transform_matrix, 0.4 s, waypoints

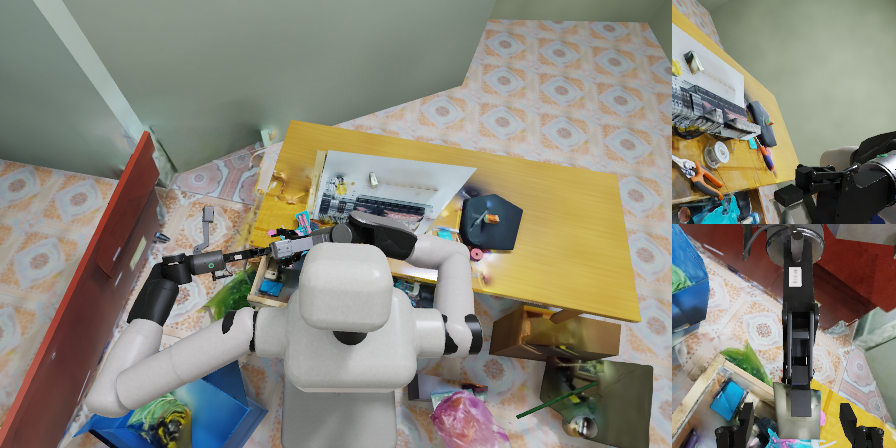R 269 193 835, 11 76 -64, 90 20 40, 69. L 267 210 834, 29 -94 -16, -35 -26 90, 16. Camera -155 39 1829, 45 -1 -89, 1 -100 2
right matrix: -0.430 0.896 0.113 0.269 0.620 0.202 0.758 0.193 0.657 0.396 -0.642 0.835; gripper: 0.069
left matrix: 0.891 -0.350 0.290 0.267 0.206 -0.256 -0.944 0.210 0.404 0.901 -0.156 0.834; gripper: 0.016

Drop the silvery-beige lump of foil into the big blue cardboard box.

right matrix: -0.433 0.895 0.111 0.268 0.616 0.204 0.761 0.194 0.658 0.398 -0.640 0.836; gripper: 0.070
left matrix: 0.825 -0.163 0.541 0.297 0.407 -0.492 -0.770 0.316 0.392 0.855 -0.340 0.747; gripper: 0.010
